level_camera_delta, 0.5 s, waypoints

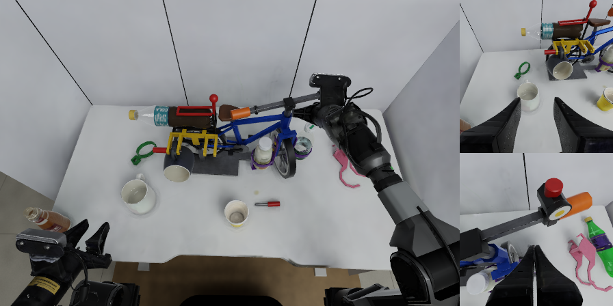R 221 550 436, 7 71 70, 100 -1 -9, 0. L -295 558 134, 13 49 86, 99 -1 -14, 40. Camera 850, -1 87 49, 100 1 0

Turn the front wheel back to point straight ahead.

R501498514507500500500 L500500500500500500499
